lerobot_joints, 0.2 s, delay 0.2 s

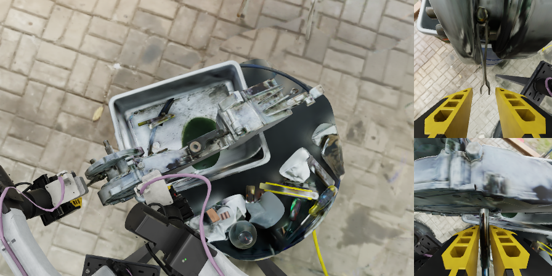R joints 66 107 101 -53 18 25, 236 154 222, 49 33 -81, 58 -81 2, 16. L joints 49 86 76 -88 30 106, 209 367 191, 29 -42 -86, -82 -58 0, 37. Camera 241 48 1193, 14 2 -99, 15 -99 0
{"right_j1.pos": 66.2, "right_j2.pos": 106.7, "right_j3.pos": 101.3, "right_j4.pos": -53.4, "right_j5.pos": 18.1, "right_j6.pos": 24.8, "right_grip.pos": 16, "left_j1.pos": 49.3, "left_j2.pos": 86.3, "left_j3.pos": 76.0, "left_j4.pos": -87.6, "left_j5.pos": 29.6, "left_j6.pos": 105.9, "left_grip.pos": 39}

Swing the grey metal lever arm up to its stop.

{"right_j1.pos": 66.0, "right_j2.pos": 107.4, "right_j3.pos": 101.3, "right_j4.pos": -53.6, "right_j5.pos": 17.3, "right_j6.pos": 25.8, "right_grip.pos": 0, "left_j1.pos": 49.1, "left_j2.pos": 86.4, "left_j3.pos": 73.1, "left_j4.pos": -85.2, "left_j5.pos": 30.2, "left_j6.pos": 106.4, "left_grip.pos": 38}
